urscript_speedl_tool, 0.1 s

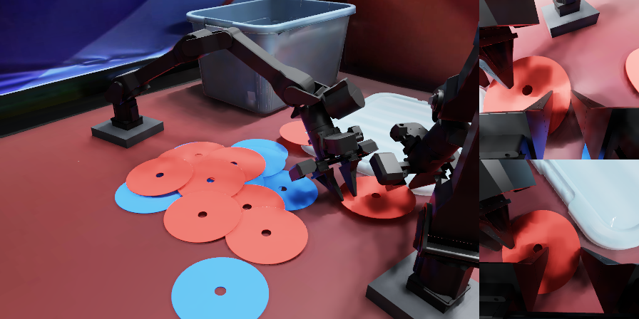R 334 457 703, -17 89 42, 97 7 24, 50. L 220 467 690, 34 72 -60, -92 12 -37, 26. Camera 499, 0 49 87, 100 0 0

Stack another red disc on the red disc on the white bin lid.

speedl(in_tool([0.007, -0.002, -0.001, 0.00, 0.00, 0.00]), a=5) # right
rq_move(107) # right
speedl(in_tool([0.001, 0.000, -0.004, -0.03, 0.02, 0.00]), a=5) # left
rq_move(179) # left
